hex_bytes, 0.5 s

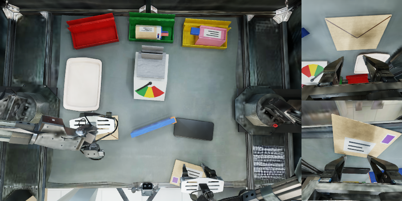R 189 687 -223, -1 96 27, -100 -1 1, 66. L -188 665 -7, -1 96 27, -100 -1 -2, 66. Camera 705, 2 100 7, 100 -2 0

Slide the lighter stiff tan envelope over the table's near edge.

88180F7DB7DF7FD7BE01E800800800800800800000
